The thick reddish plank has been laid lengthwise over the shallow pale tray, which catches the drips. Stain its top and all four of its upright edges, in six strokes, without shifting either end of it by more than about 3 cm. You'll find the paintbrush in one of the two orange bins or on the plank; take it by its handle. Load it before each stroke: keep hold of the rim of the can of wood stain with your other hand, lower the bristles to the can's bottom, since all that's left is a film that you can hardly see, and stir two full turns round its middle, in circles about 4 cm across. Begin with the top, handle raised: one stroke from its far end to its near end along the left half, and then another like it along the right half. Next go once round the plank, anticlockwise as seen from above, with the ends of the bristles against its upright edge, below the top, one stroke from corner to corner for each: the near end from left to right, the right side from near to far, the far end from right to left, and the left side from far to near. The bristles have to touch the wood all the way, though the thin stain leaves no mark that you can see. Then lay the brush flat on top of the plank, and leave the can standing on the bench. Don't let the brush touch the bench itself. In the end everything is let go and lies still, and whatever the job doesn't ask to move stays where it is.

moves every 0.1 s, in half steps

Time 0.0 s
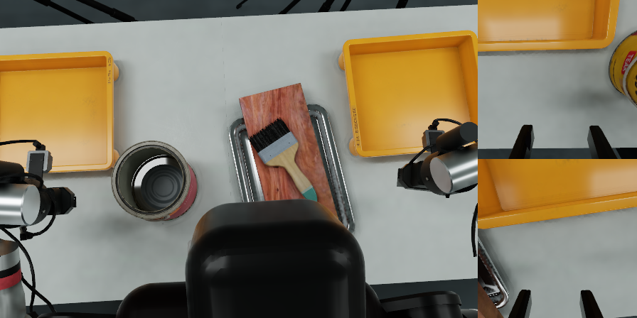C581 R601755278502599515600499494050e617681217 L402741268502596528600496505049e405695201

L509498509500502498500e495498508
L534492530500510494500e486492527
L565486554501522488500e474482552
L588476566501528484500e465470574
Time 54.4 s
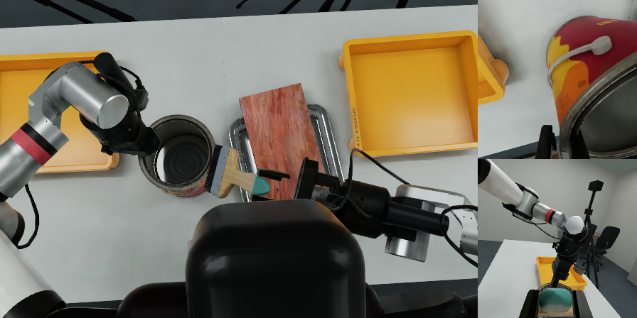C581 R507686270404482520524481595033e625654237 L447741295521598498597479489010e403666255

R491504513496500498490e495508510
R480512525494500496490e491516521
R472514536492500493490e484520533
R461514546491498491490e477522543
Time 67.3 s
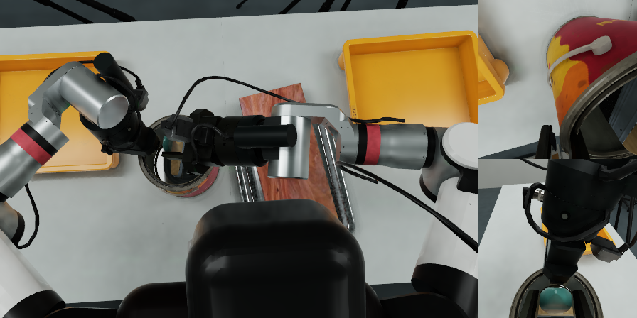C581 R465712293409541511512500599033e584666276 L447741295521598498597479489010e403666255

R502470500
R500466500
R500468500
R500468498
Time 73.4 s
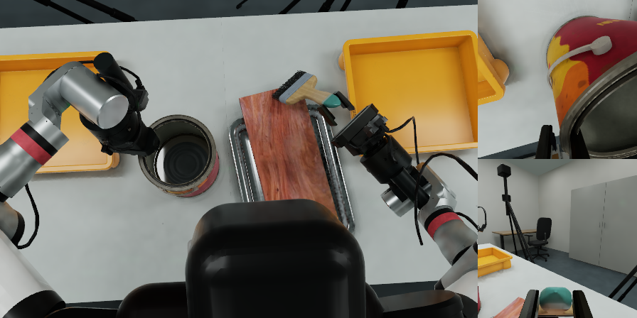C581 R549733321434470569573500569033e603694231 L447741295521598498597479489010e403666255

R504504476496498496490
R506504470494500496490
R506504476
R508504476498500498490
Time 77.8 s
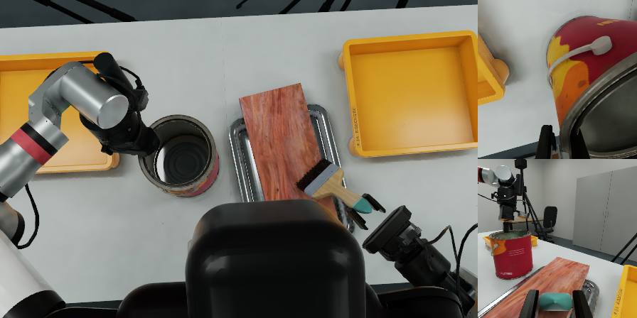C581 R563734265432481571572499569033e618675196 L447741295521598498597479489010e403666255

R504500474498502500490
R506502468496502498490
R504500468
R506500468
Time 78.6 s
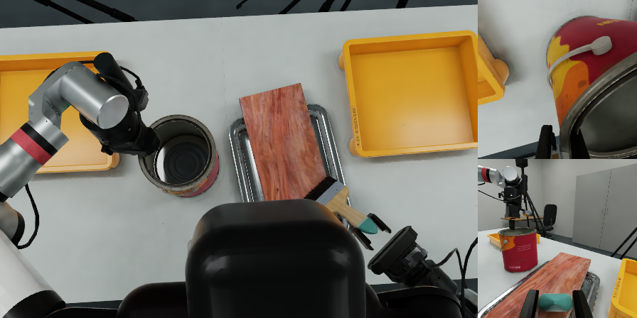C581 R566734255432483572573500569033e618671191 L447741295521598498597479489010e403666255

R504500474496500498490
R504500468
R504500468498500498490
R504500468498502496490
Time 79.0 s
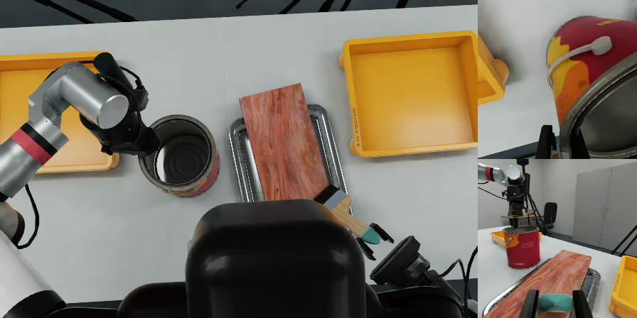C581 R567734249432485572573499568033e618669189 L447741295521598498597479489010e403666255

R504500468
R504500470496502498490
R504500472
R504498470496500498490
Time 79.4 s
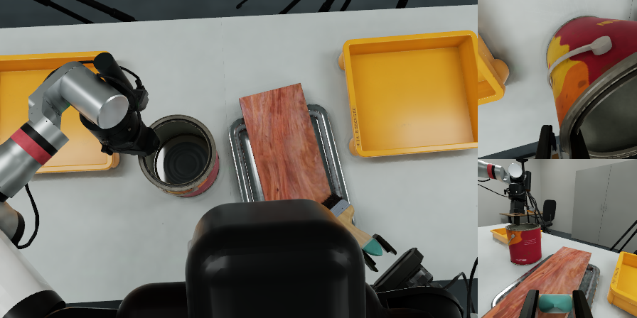C581 R568734244433488573574499567033e618667186 L447741295521598498597479489010e403666255

R504498468496500498490
R502498468496500498490e493484478
R502498468496502498490e492486475
R504498470496502498490
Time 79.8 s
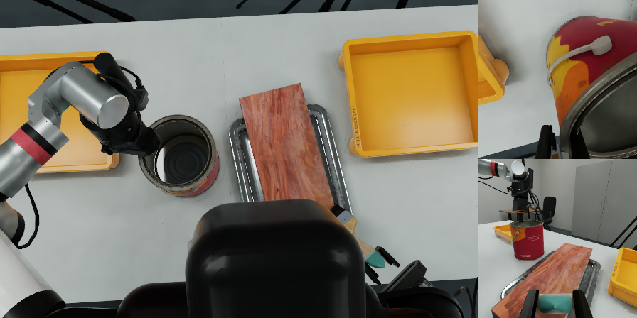C581 R569733238433491574574499567033e617664183 L447741295521598498597479489010e403666255

R504498474496500498490
R502498474496500498490
R502498470496502496490
R502498468
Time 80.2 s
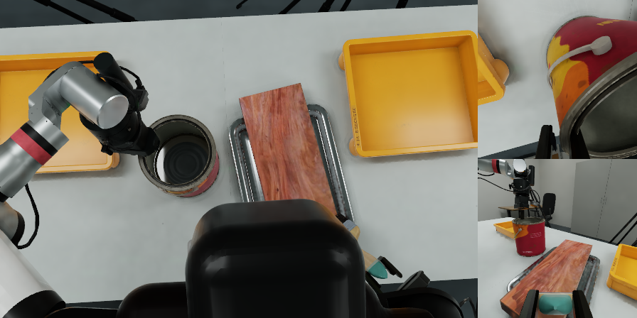C581 R569733233434494575575499566033e617661181 L447741295521598498597479489010e403666255

R502498468494500498490
R504498468494500498490
R502496468494502496490
R502498476e491486481
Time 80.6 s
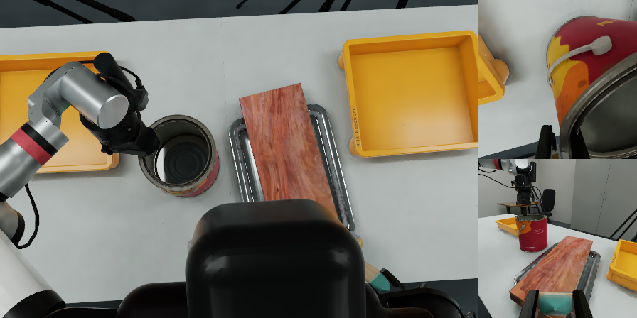C581 R570732227434497575575499566033e616658178 L447741295521598498597479489010e403666255

R502498476e491488481
R506498474496500498490
R504498470494500496490
R504498470494500496490
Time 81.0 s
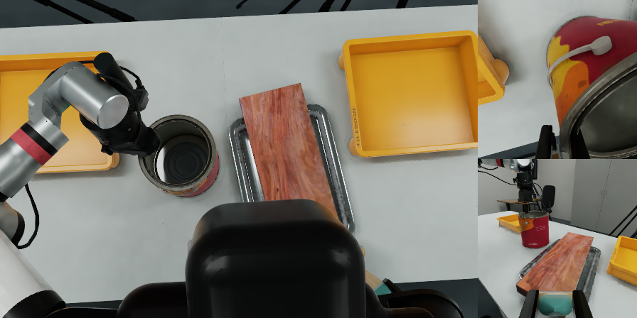C581 R571732222435501576576500565033e615655176 L447741295521598498597479489010e403666255

R502498470496502496490
R502498472496500496490
R502498474
R499488482494500498490
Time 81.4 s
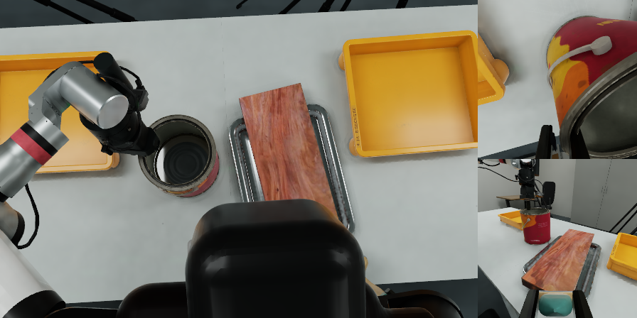C581 R572731217435504576576499565033e615653174 L447741295521598498597479489010e403666255

R495478488492502495490e499456488
R496480496494502496490e497466488
R498480498
R496474502498502498490
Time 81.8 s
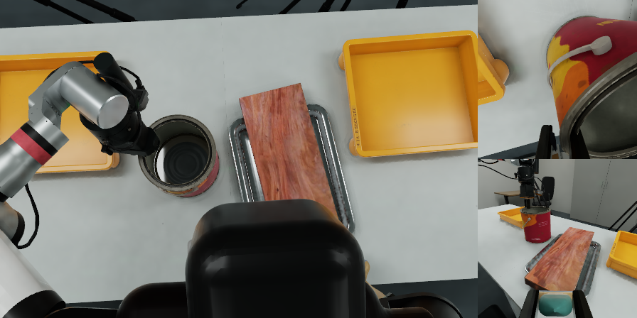C581 R571727216436508576577499564033e615646173 L447741295521598498597479489010e403666255

R496472502
R496470502496500498490
R498480502
R498490500
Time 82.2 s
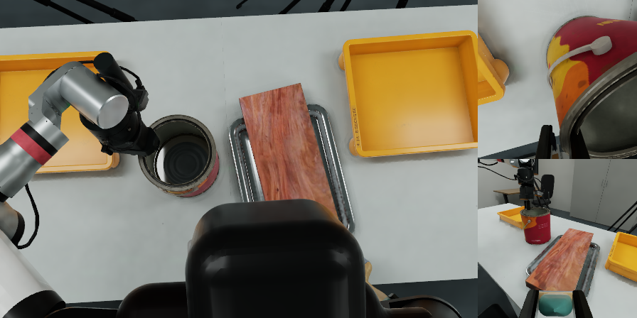C581 R570722216436510576577500564033e616640174 L447741295521598498597479489010e403666255

hold
hold
hold
R498500504e500502500
R489500511502496506490e504508504
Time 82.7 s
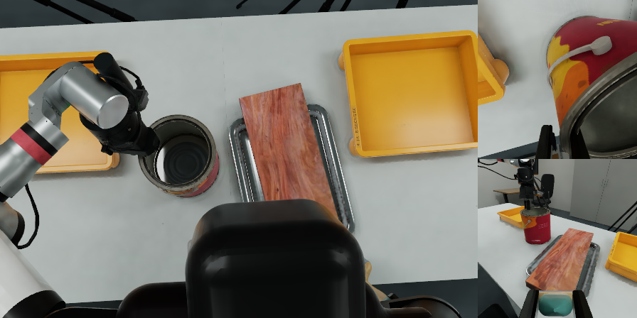C581 R570722217436510576576500565033e616640174 L447741295521598498597479489010e403666255

R477498521503492512490e507520509
R464496532505488518490e509530515
R453492539505482522490e511538519
R445488548508476525490e514546527
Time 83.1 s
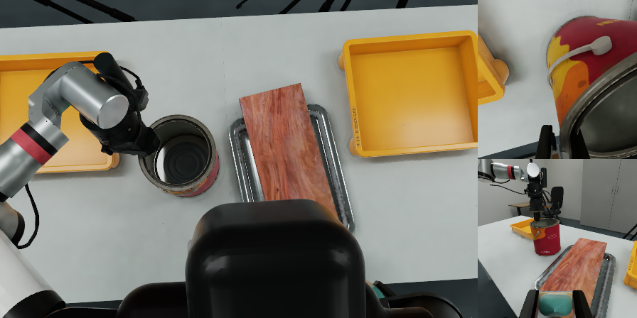C581 R562721223428499569569508572033e618646177 L447741295521598498597479489010e403666255

R436484554508472527490e516552533
R430480554508468529490e515558541
R426476551508464527490e515560549
R422472551508458525490e514560559
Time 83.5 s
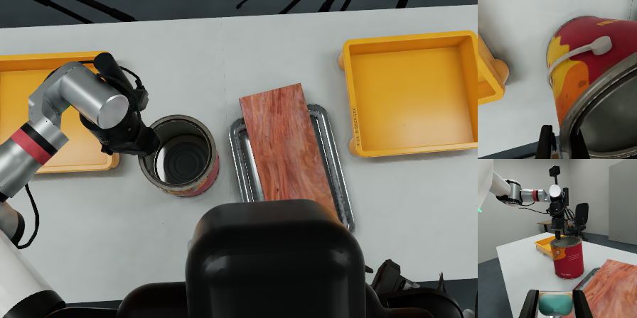C581 R548717234415481550547517587033e621658186 L447741295521598498597479489010e403666255

R423468549509454521490e512560567
R423466547509452517490e509556575
R425464543511452511490e507552583
R427464539512452505490e502546588
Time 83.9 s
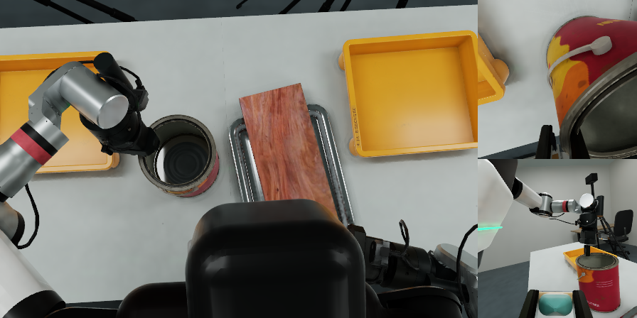C581 R533711242406470518514516598033e622668202 L447741295521598498597479489010e403666255

R432466536512452499490e498538592
R436466536514454493490e494530596
R439468536517456487490e491522600
R443468536517460483490e487512599
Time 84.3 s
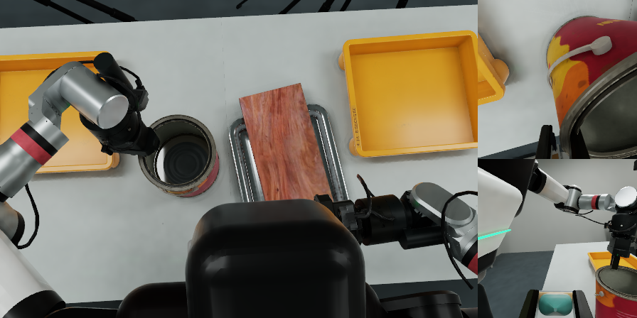C581 R520705249404477485482509598033e621674220 L447741295521598498597479489010e403666255

R447468539519466481490e486502597
R453468539521472479490e482494593
R455468541522478477490e480486589
R457466541524482477490e481478583
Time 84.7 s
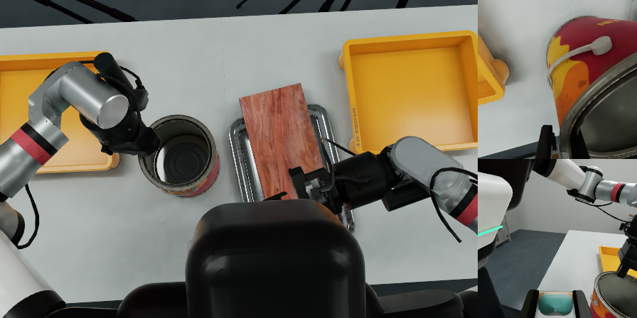C581 R511699258406496465465501594033e618672239 L447741295521598498597479489010e403666255

R461464542524486477490e479474577
R463462542523492479490e480470567
R465462540523496483490e480468559
R470462534521496485490e481468551
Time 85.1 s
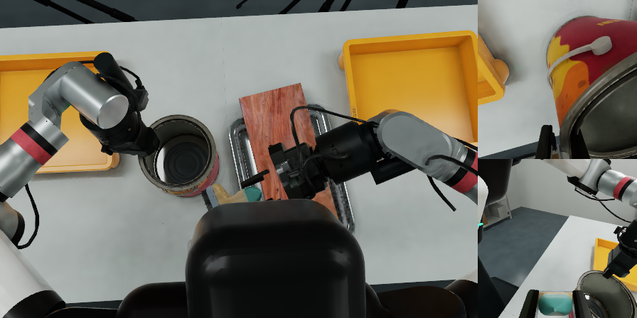C581 R504692266409516461460492591033e614667252 L447741295521598498597479489010e403666255

R474464530519498487490e483470543
R478466527517500491490e486472533
R483474521514502493490e488478525
R485480515510502495490e493484518
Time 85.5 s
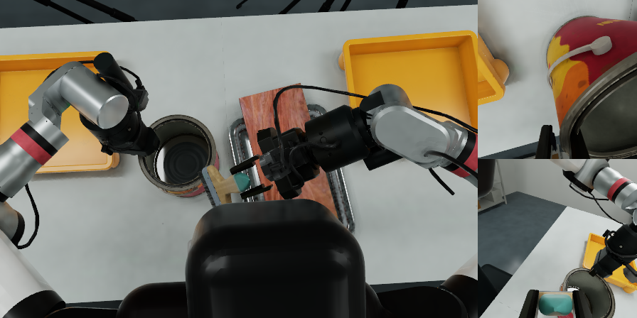C581 R500686271410526464460486590033e611662258 L447741295521598498597479489010e403666255

R491486509506500498490e495490512
R496494504e498494506
hold
hold
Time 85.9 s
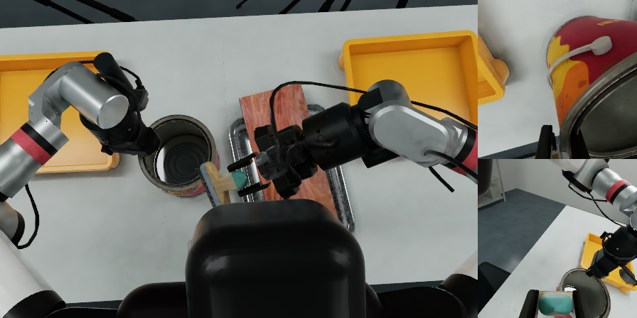C581 R499685271411527464459484590033e610661260 L447741295521598498597479489010e403666255

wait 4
R493502510498502498490e493502508
R472504528494506494490e474504526
R445508550493510489490e447506549
R418508563491514485490e421502567
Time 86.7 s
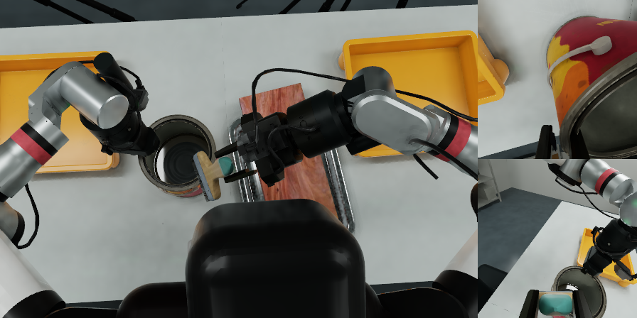C581 R491686279410531469464491593033e603661266 L447741295521598498597479489010e403666255

R401510566491514479490e403490574
R396508559495514478490e393478571
R403508548499514478490e398468557
R422506535503510480490e415468541
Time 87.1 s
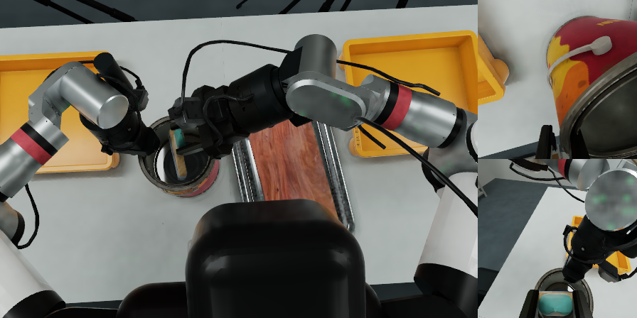C581 R472689291413544477475500597033e584658279 L447741295521598498597479489010e403666255

R451502521503506488490e444476524
R477498509e477490509
R496502502
hold
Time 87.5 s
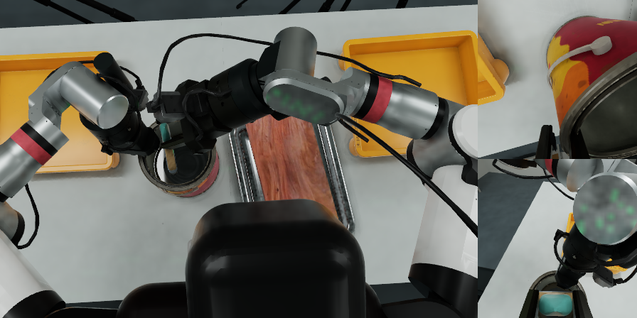C581 R467689292414547479476500597033e578655281 L447741295521598498597479489010e403666255

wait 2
R500512500
R500524500
R500532498
R500532500
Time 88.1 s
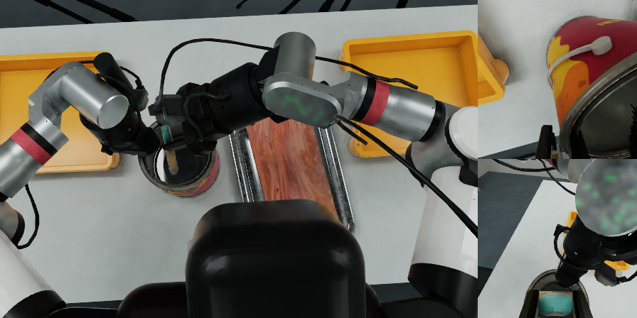C581 R467693292414547479476500597033e578657281 L447741295521598498597479489010e403666255

R500532500
R500530500
R500532500
R500520500
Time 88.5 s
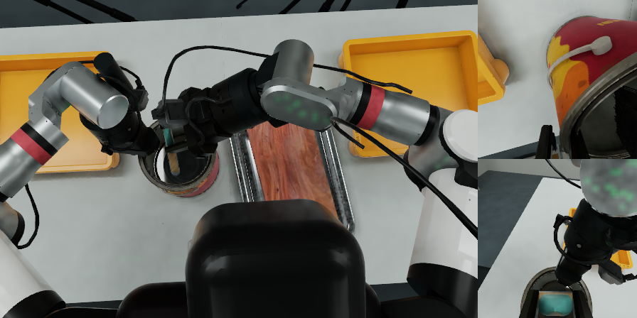C581 R467699292414547479476500597033e578660280 L447741295521598498597479489010e403666255

R500520500
R498524502
R500532500
R500532500
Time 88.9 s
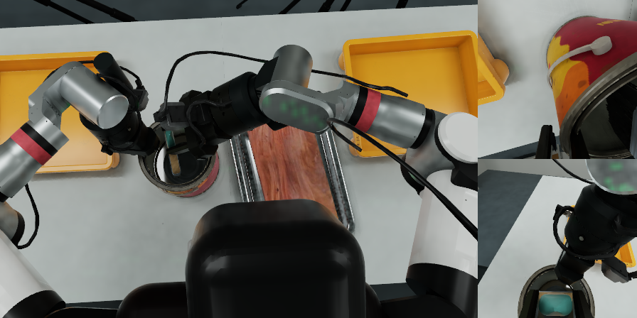C581 R467704292414547479476500597033e578663279 L447741295521598498597479489010e403666255

R500532500
R500532500
R500532500
R500520500
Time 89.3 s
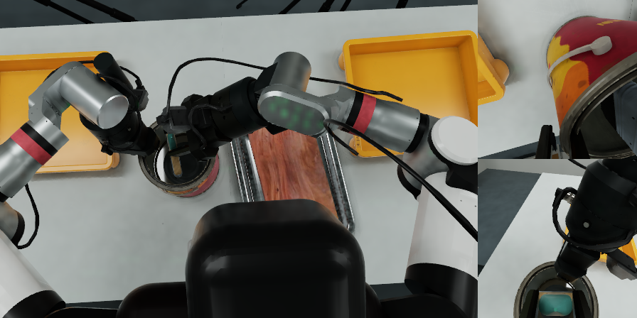C581 R467710292414547479476500597033e577666278 L447741295521598498597479489010e403666255

R500520500
R500524500
R500532498
R500532500
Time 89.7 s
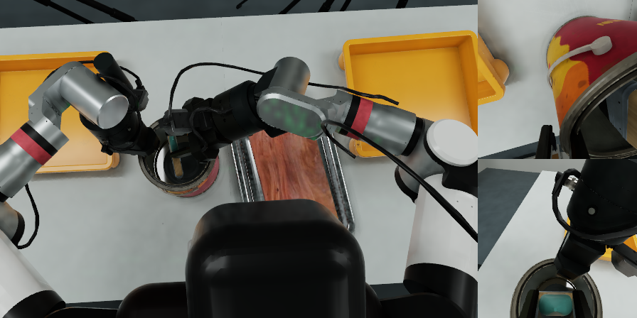C581 R467714292414547479476500597033e576668277 L447741295521598498597479489010e403666255

R500532500
R500532500
R500532498
R500520498
